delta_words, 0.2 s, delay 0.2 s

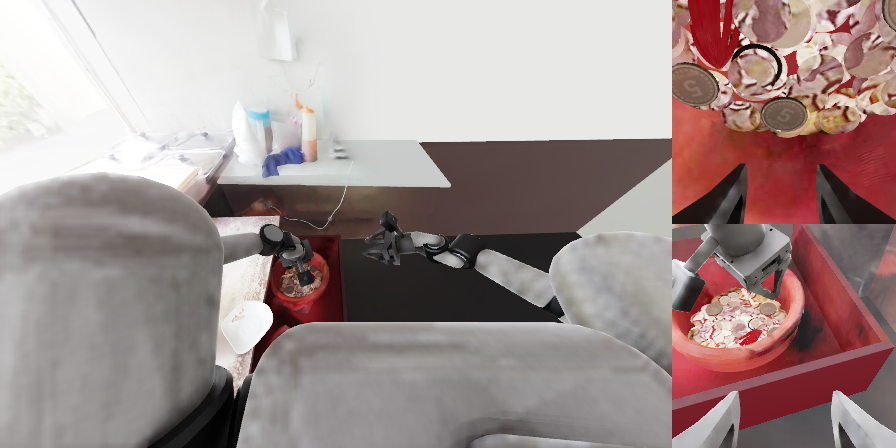R 96 477 370, -87 44 22, 25 1 97, 45. L -138 605 402, -12 96 27, -91 1 -42, 35. Base. Camera 513, 0 71 70, 100 0 0

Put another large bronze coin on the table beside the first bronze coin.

R away 1 tipaway 0 open 1 L right 3 down 17 near 2 tipaway 0 open 1 B500500500
